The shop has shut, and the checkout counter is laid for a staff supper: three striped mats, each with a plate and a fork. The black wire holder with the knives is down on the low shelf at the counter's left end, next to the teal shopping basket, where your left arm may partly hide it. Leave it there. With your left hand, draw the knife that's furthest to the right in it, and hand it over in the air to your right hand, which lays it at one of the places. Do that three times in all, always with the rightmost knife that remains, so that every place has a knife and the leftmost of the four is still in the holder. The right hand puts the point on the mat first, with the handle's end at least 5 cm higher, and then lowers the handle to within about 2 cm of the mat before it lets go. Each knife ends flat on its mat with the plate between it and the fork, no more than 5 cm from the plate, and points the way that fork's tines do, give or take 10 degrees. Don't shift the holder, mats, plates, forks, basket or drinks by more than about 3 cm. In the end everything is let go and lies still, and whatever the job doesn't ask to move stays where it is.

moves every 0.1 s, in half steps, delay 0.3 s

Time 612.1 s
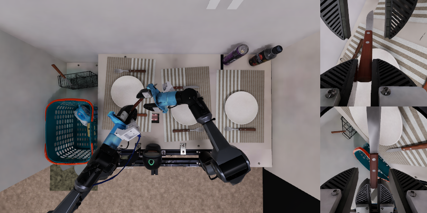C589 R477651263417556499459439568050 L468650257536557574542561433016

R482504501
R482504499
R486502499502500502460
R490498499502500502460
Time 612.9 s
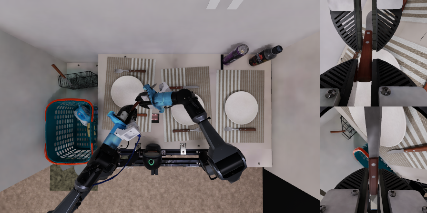C589 R473654263417556500459439567015 L468650257535557574542561433016

R494496500
R494496500
R494496500
R496496500
R496498500
R496498500
R496496500
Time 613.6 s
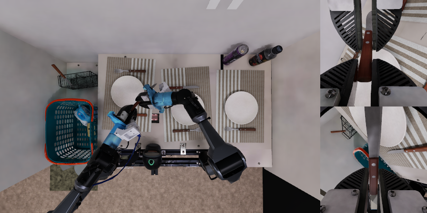C589 R473654263417556500459439567015 L468650257535557574542562433016

R496496500
R496496500
R496496500
R496496500
R496496500
R496496500
R496498500 L500500500500500500514
R496498500 L500500500500500500513
L500500500500500500510
R504500500 L492502503
R508500501 L490502505
R506500500 L490502505
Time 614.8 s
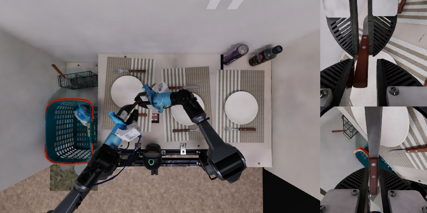C589 R471653263416555501459437566015 L469649256537556574541562433027

R506500500 L483492489498498502510
R506500500 L476480474498498502510
R528506502505492492490 L458468473498492502506
R550512503513488487490 L443460482496484504500
R575522505523480478490 L430460503496476504500
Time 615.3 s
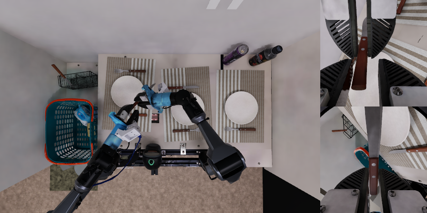C589 R471653263416555501459437566015 L469649255537557574541561432034

R592528504526476472490 L421464519496472504500
R602530501528474470490 L416466528498470502500
R604530501530472468490 L414468528500470502500
R604528499530472468490 L416464526500470502500
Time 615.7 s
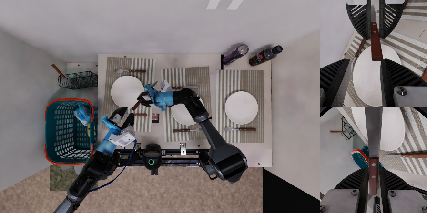C589 R475654265418558501455435561015 L464644252534558574543561433037

R606530499528472466490 L417462524502470502500
R606530497526472466490 L427462517502474502500
R608530497524472466490 L437464514500478502500
R608530497524472466490 L454476507500486502500
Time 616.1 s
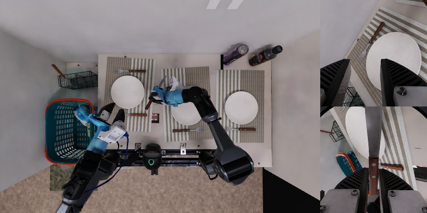C589 R491658267429570502436434540015 L451638258521558579554561442037

R608528497524472466490 L470486502498492502500
R608528499522472464490 L480498497
R608526499522472464490 L484500497
R610526499520470465490 L484500499
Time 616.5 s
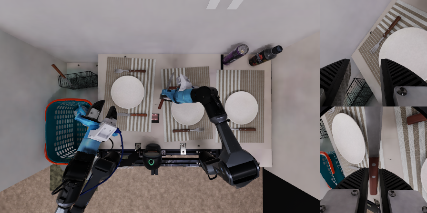C589 R506661268440580504422441520015 L444632260513556581559561448037

R610524499520470465490 L484500499
R610524501518470465490 L484500499
R610522501516470465490 L484500499
R610520501514470465490 L484500499
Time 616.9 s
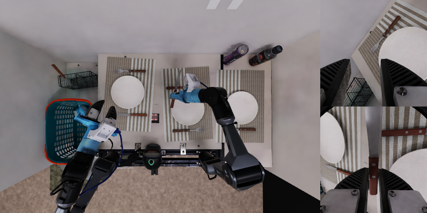C589 R520664269453588507412453499015 L444632260514557581559561447037

R612520501512468463490 L484500499
R612518501512468463490 L484500499
R612516501510468463490 L484500499
R612514503508470463490 L484500499
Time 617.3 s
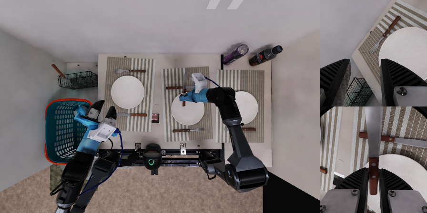C589 R535667271466593510407468480015 L444632260514557581559561447037

R612512503506470464490 L484500499
R612510503504470464490 L484502499
R615508504503468462490 L484500499
R615506506501468462490 L484500499
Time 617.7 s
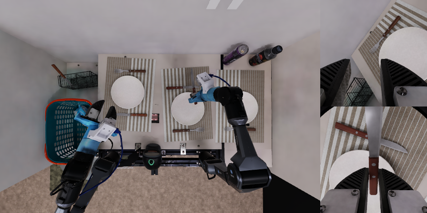C589 R550669273479597512409486462015 L444632260514557581559561447037

R615506506499468462490 L484502499
R615506506495470462490 L484502499
R615506504493470462490 L484502499
R615506504491470462490 L484502499
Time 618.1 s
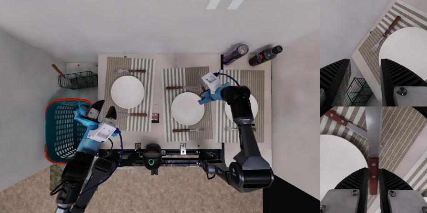C589 R565670275494599514416503445015 L444632260514557581559561447037

R614504502490470465490 L484502499
R614502502488470465490 L484500499
R614500500487470463490 L484500499
R612500501485470463490 L486500499
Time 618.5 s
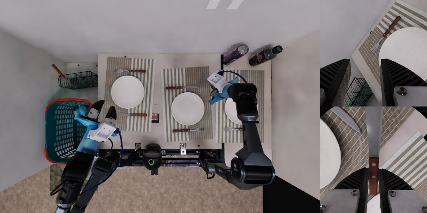C589 R580670278508599514429516431015 L444632260514557581559561447037

R614498502483470463490 L488500499
R615498504483472463490 L490500499
R615496504481472463490 L490500499
R615496504481472463490 L490500499
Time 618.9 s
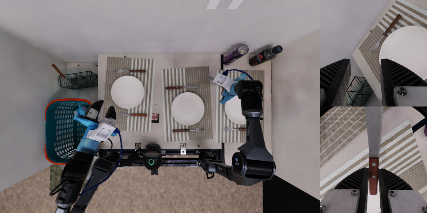C589 R592670279520597513444523420015 L443632260513557581559561448037

R613494506480472465490 L490500499
R613494508480472465490 L490500499
R613494508480474463490 L490500499
R615494508478474463490 L492500499
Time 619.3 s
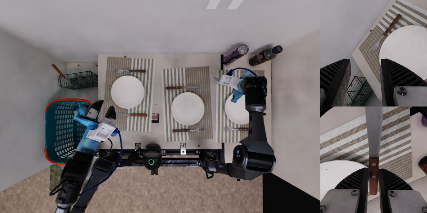C589 R609670282536593511465524409015 L443632260513557581559561448037

R615496508476474464490 L496498498
R613502506474476464490
R609510505472478464490
R580528501474486474490
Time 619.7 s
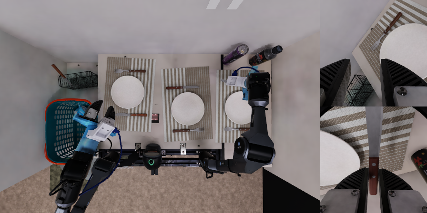C589 R624670286548587509484519403015 L442633260512558581559561448037

R554542496479494483490
R534544492483502491505
R525542490488504495500
R525536490492504501500
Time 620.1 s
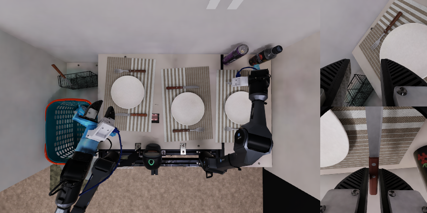C589 R636674288559580505498507400015 L442633260511558581559561448037

R527530488496504504500
R527524488498502506500
R525524488496502506500
R523524488496502506500
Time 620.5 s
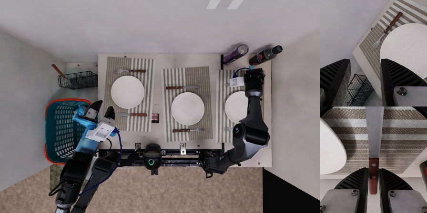C589 R638682288559581501498502400015 L442632260511558581559561448037

R521524489496502506500
R521522487496504506500
R521522487496504506500
R521522487496502504500
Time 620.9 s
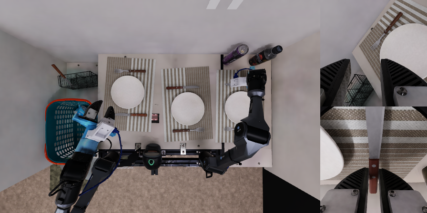C589 R639685289554584501498502400015 L442632260511558581560561448037

R519516487
R519510487
R517506485
R517506485
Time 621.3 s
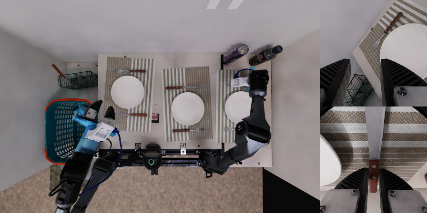C589 R639688289550586501498503400015 L442632260511558581560561448037

R517506485
R517504485
R517504485
R517504485
R517504485
R517504485
R515504487
R511502489
R507500491
R506500494
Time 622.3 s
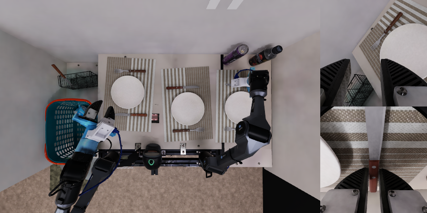C589 R640689288550587501498502400015 L442632260511558581560561448037

R506500494
R506500494
R506500494
R506500494
R504500496
R502500496
hold
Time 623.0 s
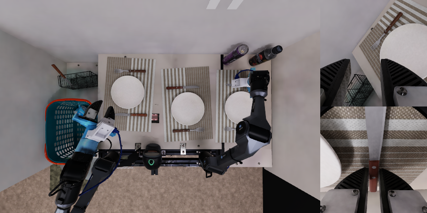C589 R641689288550587500497502400015 L442632260511558581560561448037

hold
R500500498500502500514
R500500498500502500510
R500500498500500500506
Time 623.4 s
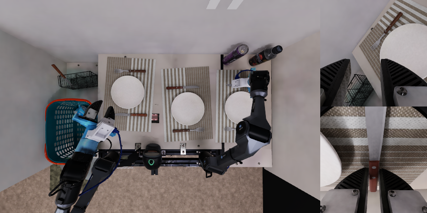C589 R642689287551586500498502400015 L442632260511558581560561448037

hold
hold
hold
R498482500
